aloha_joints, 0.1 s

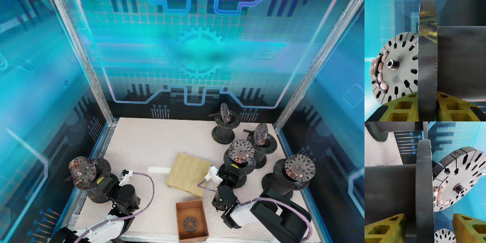R joints 47 104 26 81 73 -91, 334 -185 161, 89 -45 0, 0 -1 100, 41. L joints -21 67 7 57 -85 89, 226 396 188, 44 90 0, -2 1 -100, 13. Camera -59 43 895, 68 3 -73, 5 -100 1
[-0.359, 1.166, 0.118, 1.003, -1.477, 1.548, 0.14, 0.812, 1.815, 0.455, 1.406, 1.281, -1.593, 0.44]

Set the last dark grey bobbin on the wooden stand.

[-0.444, 1.122, 0.204, 0.882, -1.483, 1.562, 0.00, 0.813, 1.812, 0.454, 1.371, 1.299, -1.596, 0.44]
